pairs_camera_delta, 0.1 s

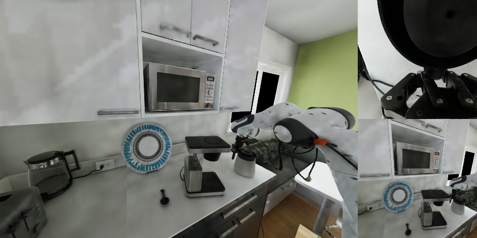R 514 297 965, -15 91 39, -89 5 -46, 29. Camera 618, 2 -98 -21

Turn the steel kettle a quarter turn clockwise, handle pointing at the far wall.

position x=+1 y=-3 z=+4 rotation rx=+0.0 ry=+1.7 rz=-0.7 grip=-28
